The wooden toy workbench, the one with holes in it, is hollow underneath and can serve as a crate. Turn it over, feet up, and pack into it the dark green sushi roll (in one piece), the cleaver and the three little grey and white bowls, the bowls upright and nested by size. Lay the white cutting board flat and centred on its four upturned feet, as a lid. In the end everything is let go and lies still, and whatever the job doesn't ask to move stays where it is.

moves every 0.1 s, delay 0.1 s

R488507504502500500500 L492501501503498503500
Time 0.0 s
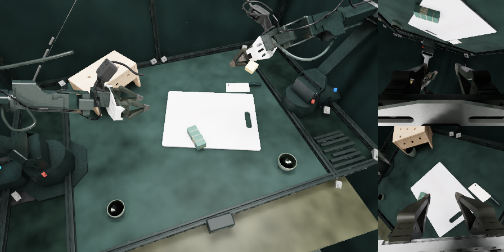C554 R537616400431568523554528579055 L470629366583541538450524583055

R475515508504501501500 L484501502506496506500
R471517511504501501500 L482501501507496507500
R469518512505501501500 L481503500504496509500
R467518513505501502500 L479503501503495510500
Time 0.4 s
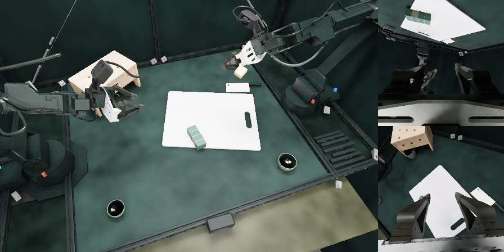C554 R528621402430567527555525580055 L464629367578544545445512583055

R465519513506501502500 L477503501502494510500
R475513510504501501500 L484501499501496507500
R475513510504500501494 L485501500501497508500
R470514511504501502494 L483500501501497510500
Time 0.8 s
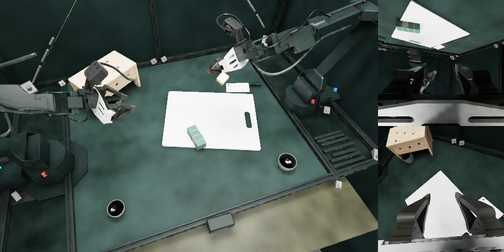C554 R518627405430564531555521581053 L457631367569552550439504579055

R465515513505501503500 L481499501500497511500
R474508509504500502500 L489496500500498507500
R473506509504500503500 L490495500498498507500
R468508510505501503500 L488495500497498508500
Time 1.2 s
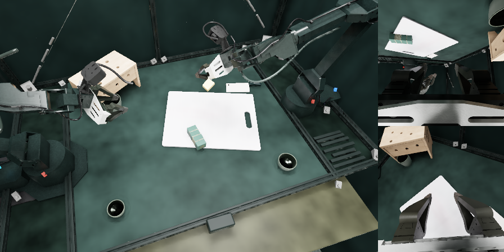C554 R509634408430562535556518581050 L451633367560561552436496577055

R463512513505501503500 L485494501497498510500
R472506510504501503500 L490494502497497507500
R472505511504501504495 L491494503496497507500
R468507511505501504495 L489495502495498508500
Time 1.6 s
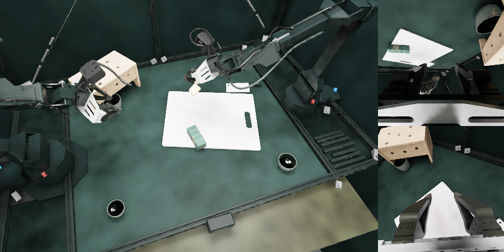C554 R499640410429559539557514581048 L446633367551570550436492576055

R463510513505500503500 L487497503494497510500
R473505511504500503500 L491496502496497506500
R472504511504501503500 L493496502495497506500
R468506511504501504500 L491497501494498508500
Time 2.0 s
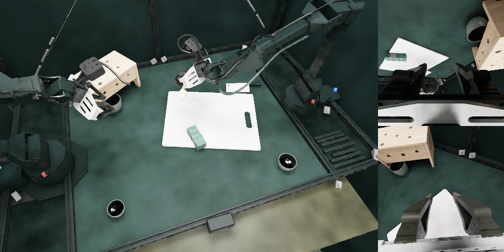C554 R489646413429556542557511582046 L441633367543577547435490575055

R463509513505501504500 L489497503492497510500
R473504511504501503500 L493496503494497506500
R472503512504501504495 L493496502494497505500
R468504512504501504495 L493496501492498506500
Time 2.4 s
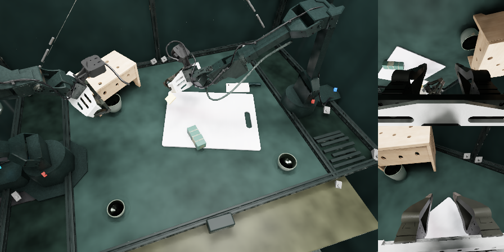C554 R478653416428553545557507582043 L437634367532586540434490574055

R463508515505502504500 L490497502491497508500
R473501512504501504500 L493497502493497505500
R473500512504502504500 L494497502493498504500
R471500512504502504500 L495496502492498504500
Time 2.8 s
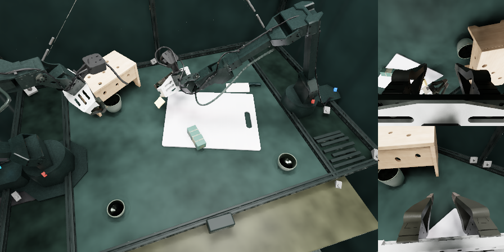C554 R468659419428550548557504582041 L433634367524592532432492573055

R471501512504502504500 L494496502492497504500
R475498512504502504500 L495496501493498503500
R481493510503501504500 L498496501495499502500
R484492509502501504500 L499496502496498501500
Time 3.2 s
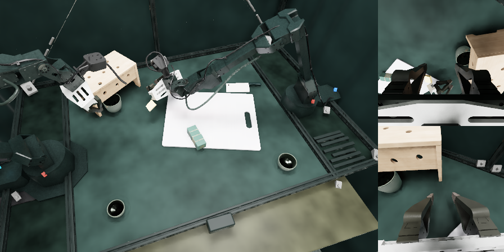C554 R461663421428547550557501582041 L430635367520595525431495572055

R485491508502501505500 L499496502497498501500
R486490508501502504500 L499496502497499501500
R488489508501502504500 L500495502
R489488507501502504500 L500495502498499500500
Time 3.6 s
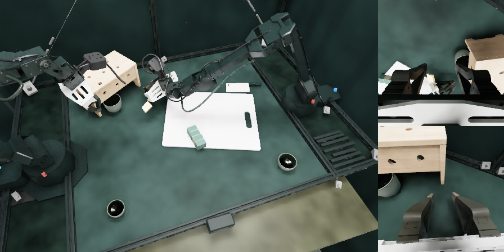C554 R457665421427546551558501582041 L429635367518596522430497572055

R490488507502501504500 L500495503498499500500
R489488507502501504500 L500496503497499500500
R491486507501501504500 L501496502
R493485507501502504500 L502496502
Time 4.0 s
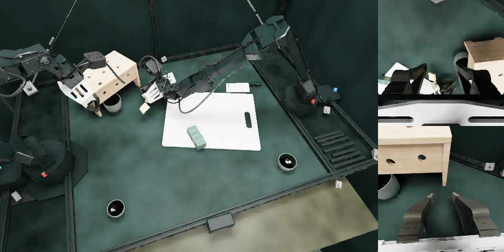C554 R455667422427545552558500582041 L428635367517597519429498571055

R496484506500502503500 L503496502
R496484505500501503500 L503496502
R496483504500501503500 L502496502
R496483504500501504500 L501498501
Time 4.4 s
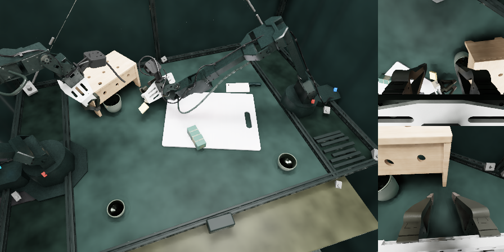C554 R454666423427545552558500581041 L429634368517597519430499571055

R497485504500501503500
R498487503
R499488502
R500492500
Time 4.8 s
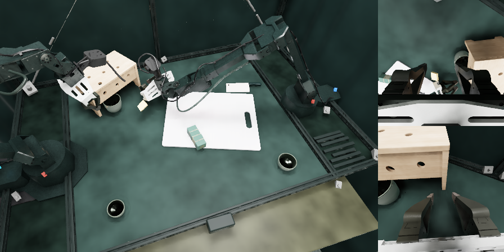C554 R454664424427543553559501581041 L429634368517597519430499571055

R500495500
hold
hold
hold
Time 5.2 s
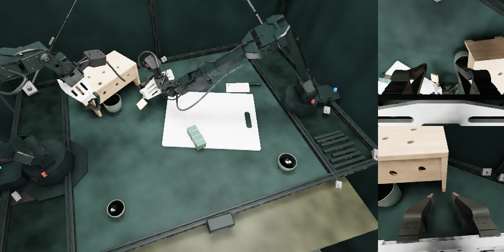C554 R454663424427543553559502581041 L429634368517597519430499571055

hold
R492507508
R483512516
R479518520
R481522521
R487519512
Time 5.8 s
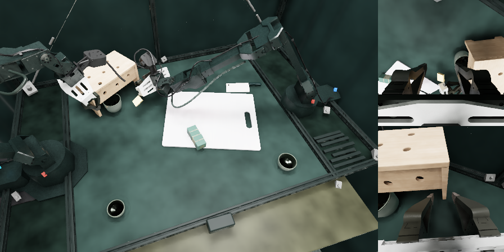C554 R447664430426542553559502581041 L429634368517597519430499571055

R489517508
R489516506
R490517507
R492514506
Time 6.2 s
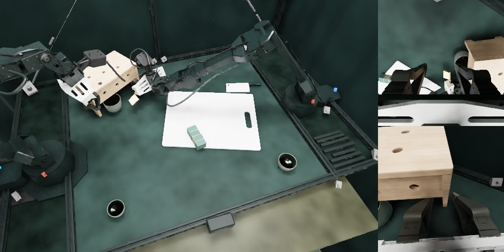C554 R443667432426542553559502581041 L429634368517597519430499571055

R496512504
R498509503
R500508503
R500509502
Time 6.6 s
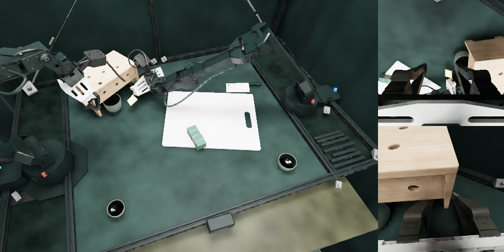C554 R442667432426542552559502581041 L429634368517597519430499571055

R500509502
R500508502
R500507501500500499460
R500504500500500499460
R500502499500500500473
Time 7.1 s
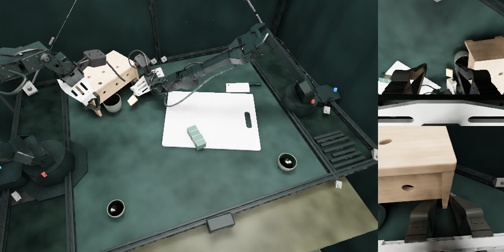C554 R442669434427543553559501581010 L429634368517597519430499571055

R500502497500500500491
R500501497500500500491
R500502497500500500490
R500494498
R500487499
R500487499
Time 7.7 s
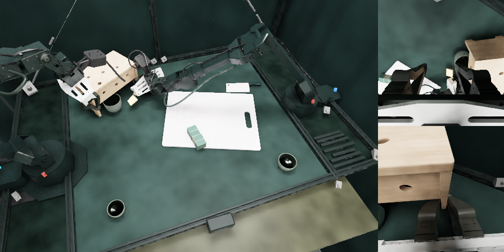C554 R442669434427543553559500581010 L429634368517597519430499571055

R500488499
R500487499
R500489499
R500488499
R500488499
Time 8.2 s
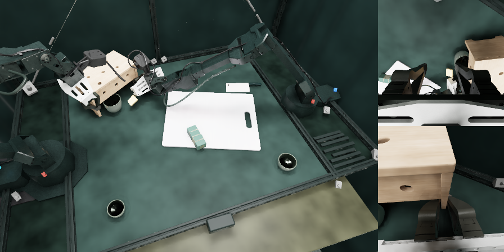C554 R443669433427544553559500581010 L429634368517597519430499571055

R499488499
R499489499
R499489499
R499492499
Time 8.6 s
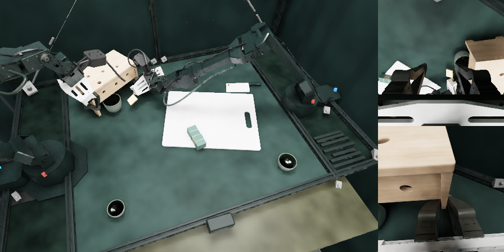C554 R443667433427543553559501580010 L429634368517597519430499571055

R500495499
hold
hold
hold
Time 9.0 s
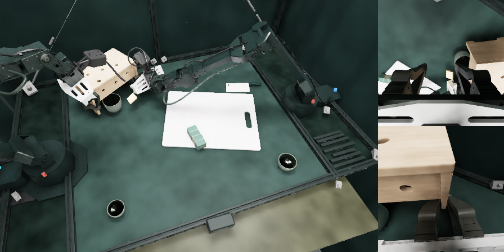C554 R443666433427543553559501581010 L429634368517597519430499571055

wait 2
R500482499
R500464499
R507453490498501498490
R514452482495503496490
R520464473493504495490
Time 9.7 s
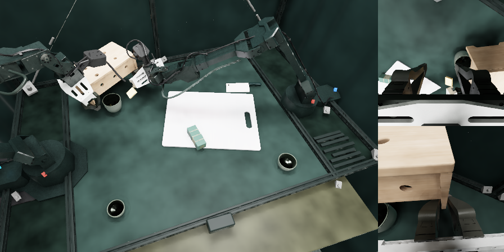C554 R446654432430546554560499580010 L429634368517597519430499571055

R523478468491504494490
R525488467491504492490
R519495478494503493490
R520497478494503493490
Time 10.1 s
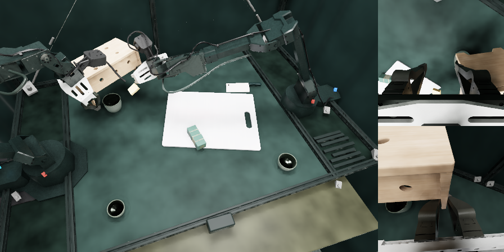C554 R455646420437557553565502576010 L429634368517597519429499571055

R522496475493503493490
R526494468492503492490
R518496474494501493490
R518497475494501493490
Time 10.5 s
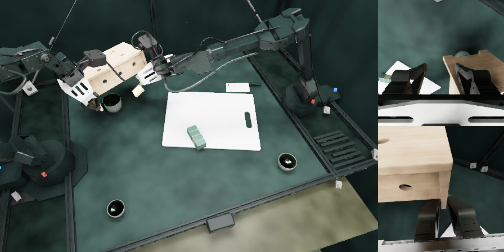C554 R462643413444565551569502573010 L429634368517597519429499571055

R520497472493502493490
R523494466492503492490
R516495473494501494490
R515494474494501494490
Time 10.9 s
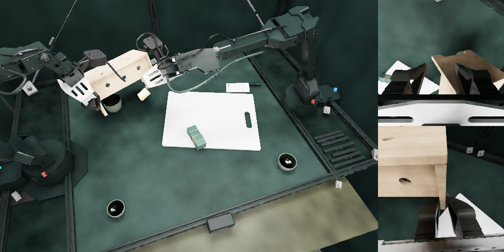C554 R472641403453575547572502569010 L429634368517597519429499571055

R517492472493502494490
R521490467492503493490
R514492474494502496490
R515494475493502495490
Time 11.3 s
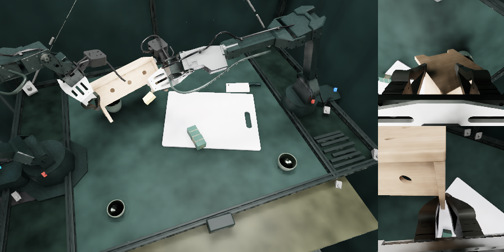C554 R479639395461581543575501566010 L429634368518597519429499571055

R516493473492502495490
R520492467490503494490
R514494473493502496490
R514495474493502495490
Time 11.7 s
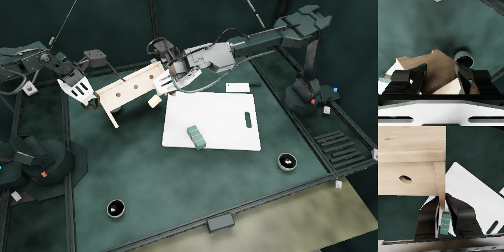C554 R487636387469588536578502562010 L429634368518597519430499571055

R517495470492502494490
R521493465490503494490
R514495473492502496490
R514496474492502496490
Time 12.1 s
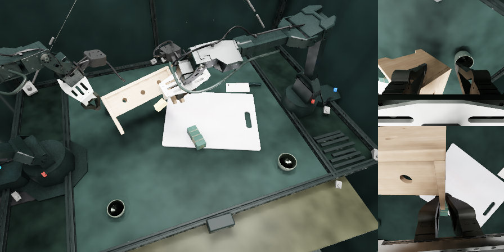C554 R496634376478594528581502559010 L429634368517597519430499571055

R516497472491503495490
R520496468489504494490
R514497474492502495490
R515498474492502495490
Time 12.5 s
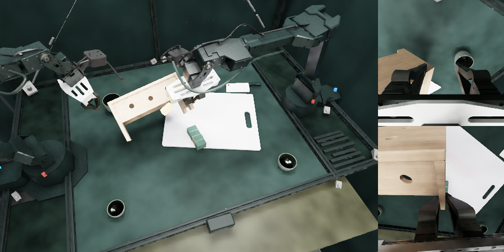C554 R503632368485597520584502555010 L429634368517597519430499571055

R517498472490503495490
R520497467488504494490
R514499474491502495490
R515501473491502495490
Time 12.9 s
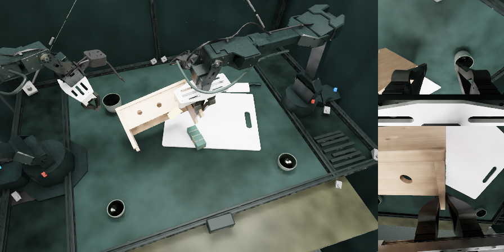C554 R511630359493599509586502550010 L429634368517597519430499571055

R517500471490503495490
R521500467488504494490
R516503474491502495490
R518506474491502494490
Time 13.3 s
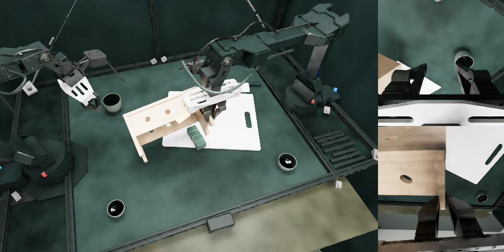C554 R518627349498600497589504545010 L429634368517597519430499571055

R520507472490503494490
R523506467488504493490
R516507475491502495490
R516508474490502495490
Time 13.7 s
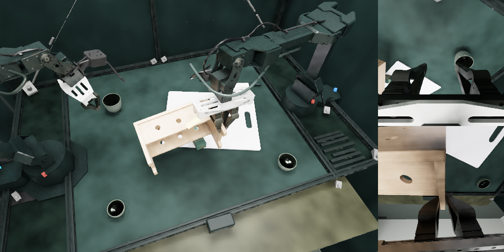C554 R526627340503599485592503540010 L429634368517597519430499571055

R518509472489503495490
R522509467487504494490
R516508475491501496490
R516510474491502495490
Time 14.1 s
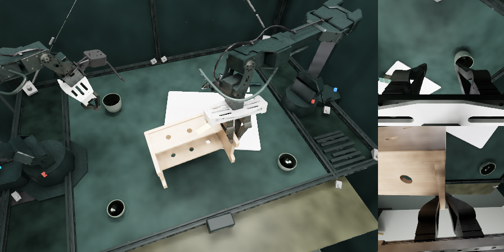C554 R534626331507596471594503535010 L429634368517597519430499571055

R518511472489503495490
R521512468487504494490
R516522474490502496490
R510534482493501497490
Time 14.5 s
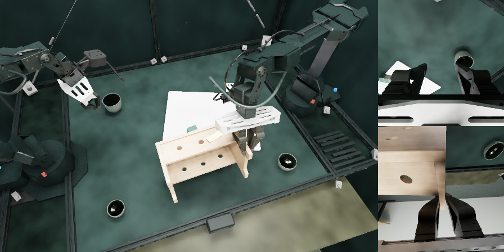C554 R542629322510591460595503530010 L429634368517597519430499571055

R502530491497501498490
R498529496
R497529498
R496530498
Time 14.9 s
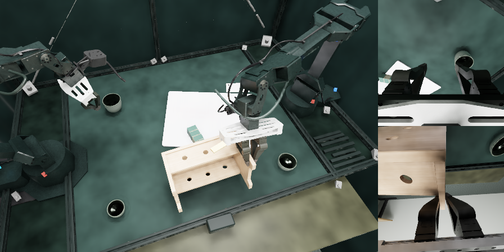C554 R542636322509590458596503528010 L429634368517597519430499571055

R497526498
R497524498
R497525498500498497490
R497525498500498497490
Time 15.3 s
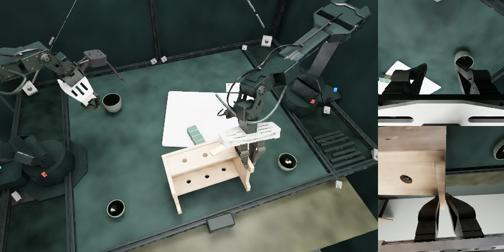C554 R542639321509590457596504529010 L429634368517597519430499571055

R497526498501499497490
R496525499
R497526499
R498527499502499497490
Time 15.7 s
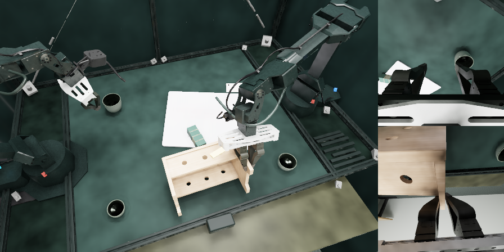C554 R542641321508590456596505529010 L429634368517597519430499571055

R498524499502499497490
R498523499502499496490
R498522500502499496490
R499521500502499496490
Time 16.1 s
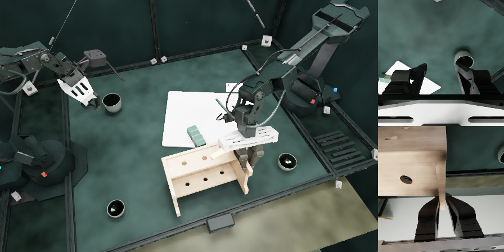C554 R542642321508590457596506529010 L429634368517597519430499571055

R499520500502499496490
R498520500501499496490
R499515500501500497490
R499510502
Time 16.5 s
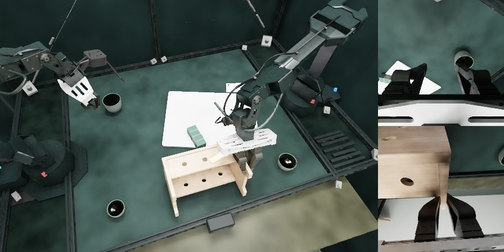C554 R542645320510589456595504530010 L429634368517597519430499571055

R498508503
R499505503
R498503503
R498501502
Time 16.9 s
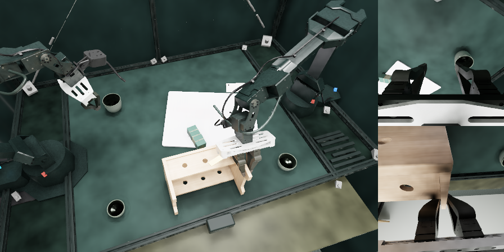C554 R542647320511590458595502531010 L429634368517597519430499571055

R499500501
R498499501
R499498501
R499498501
